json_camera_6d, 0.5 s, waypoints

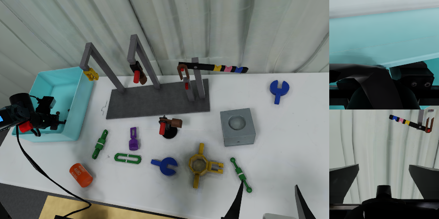R 185 144 386, 18 -85 50, -95 -2 30, 85. L -463 58 922, 8 13 99, -99 -7 9, 16. Camera 705, -26 -49 -84
{"right": {"position": [0.185, 0.144, 0.386], "rotation": [0.245, 0.533, 0.810, -0.952, -0.024, 0.304], "gripper": 0.085}, "left": {"position": [-0.463, 0.058, 0.922], "rotation": [-0.080, 0.989, -0.125, -0.994, -0.069, 0.089], "gripper": 0.016}}

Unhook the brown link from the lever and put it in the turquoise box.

{"right": {"position": [0.185, 0.144, 0.386], "rotation": [0.245, 0.533, 0.810, -0.952, -0.024, 0.304], "gripper": 0.085}, "left": {"position": [-0.462, 0.059, 0.922], "rotation": [-0.079, 0.989, -0.125, -0.993, -0.068, 0.093], "gripper": 0.032}}
